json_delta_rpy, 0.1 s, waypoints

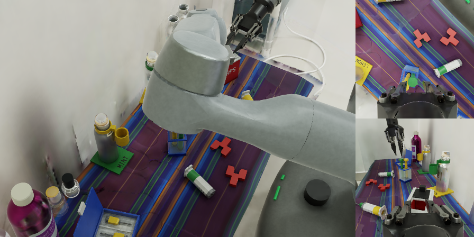R 477 -320 106, 18 93 -31, 98 -19 0, 30. L 457 18 153, 12 0 -99, -71 70 -8, 35. Camera 141 676 1068, 29 -55 -78, -89 -46 0

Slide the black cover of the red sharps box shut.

{"right": {"position": {"x": -0.9, "y": -7.8, "z": 1.5}, "rotation": {"roll": 0.0, "pitch": -0.5, "yaw": -0.1}}, "left": {"position": {"x": 0.2, "y": -0.1, "z": 0.2}, "rotation": {"roll": -0.2, "pitch": 0.2, "yaw": 0.2}, "grip": 0.37}}
